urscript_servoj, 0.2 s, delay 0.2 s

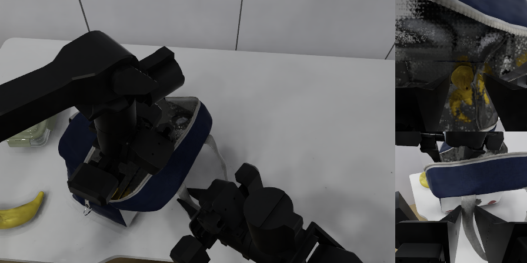R joints 54 69 20 28 0 -1, 210 -18 132, 55 76 -35, 81 -58 2, 15. L joints -42 107 99 -86 -4 67, 256 98 141, -1 11 -99, -94 33 5, 51. Camera -32 -49 673, 57 3 -82, 6 -100 0
servoj([0.9392, 1.2052, 0.3557, 0.4939, -0.0067, -0.0174]) # right
rq_move(209) # right
servoj([-0.7294, 1.8735, 1.7238, -1.5007, -0.0781, 1.1771]) # left
rq_move(105) # left

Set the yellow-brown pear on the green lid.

rq_move(255) # right
servoj([-0.6250, 1.8888, 1.6542, -1.4878, -0.0588, 1.1926]) # left
rq_move(102) # left
